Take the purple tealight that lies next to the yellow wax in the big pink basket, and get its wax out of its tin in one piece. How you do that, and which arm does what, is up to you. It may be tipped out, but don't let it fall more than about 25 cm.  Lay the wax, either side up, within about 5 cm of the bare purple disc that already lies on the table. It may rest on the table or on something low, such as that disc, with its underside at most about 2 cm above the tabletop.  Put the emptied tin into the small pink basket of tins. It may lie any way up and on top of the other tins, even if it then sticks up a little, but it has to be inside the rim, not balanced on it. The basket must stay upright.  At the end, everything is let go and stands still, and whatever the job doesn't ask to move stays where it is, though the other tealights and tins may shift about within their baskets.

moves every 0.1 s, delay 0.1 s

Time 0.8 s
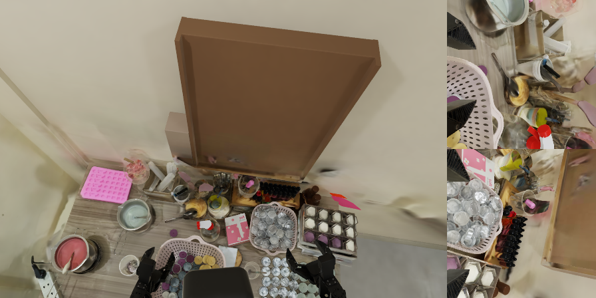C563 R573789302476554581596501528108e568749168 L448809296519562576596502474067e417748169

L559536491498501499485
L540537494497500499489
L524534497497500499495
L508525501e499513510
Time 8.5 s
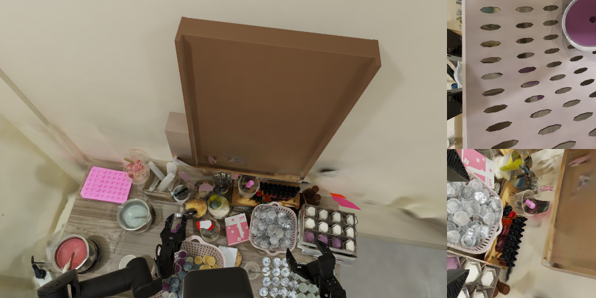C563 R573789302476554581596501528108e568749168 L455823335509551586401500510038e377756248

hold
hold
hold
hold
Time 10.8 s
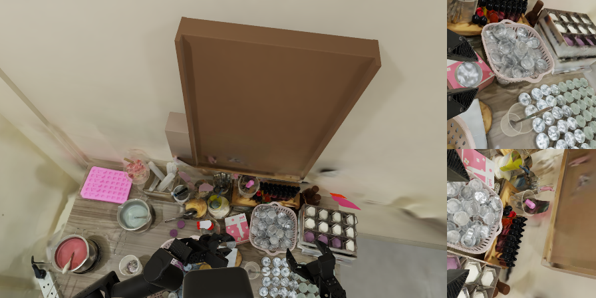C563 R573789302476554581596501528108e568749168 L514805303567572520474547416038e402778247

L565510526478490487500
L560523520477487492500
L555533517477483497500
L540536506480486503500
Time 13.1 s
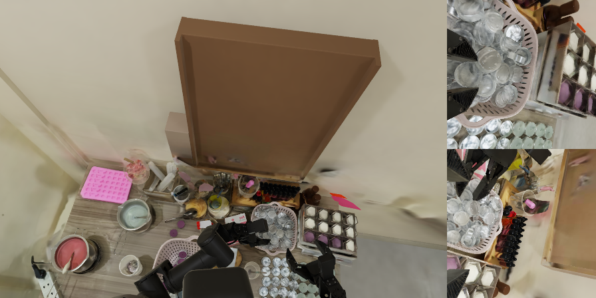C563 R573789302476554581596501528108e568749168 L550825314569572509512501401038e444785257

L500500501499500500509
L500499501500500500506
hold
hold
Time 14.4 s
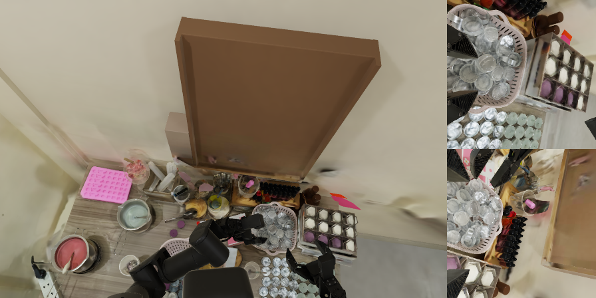C563 R573789302476554581596501528108e568749168 L543806313569572508512499401047e440781266

L497492500
L499497501
hold
hold
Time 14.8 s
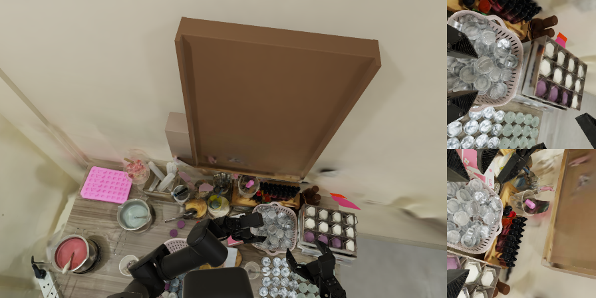C563 R573789302476554581596501528108e568749168 L542802313569572508512500401047e439780268

hold
hold
hold
hold
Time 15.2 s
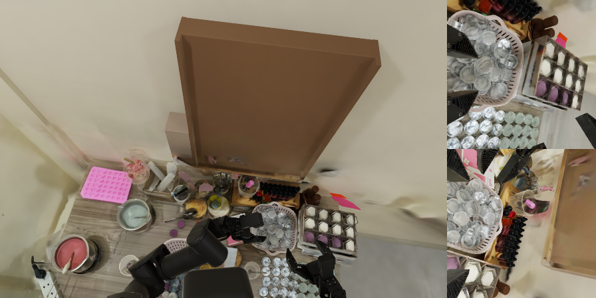C563 R573789302476554581596501528108e568749168 L542802313569572508512500401047e439780268

hold
hold
hold
hold
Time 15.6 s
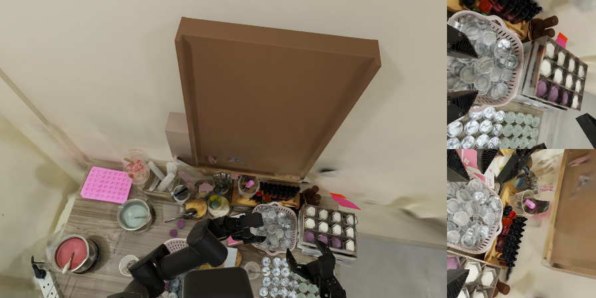C563 R573789302476554581596501528108e568749168 L542802313569572508512500401047e439780268

hold
hold
hold
hold
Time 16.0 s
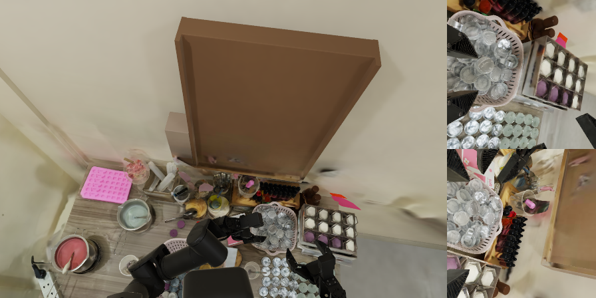C563 R573789302476554581596501528108e568749168 L542802313569572509512500401047e439780268

done
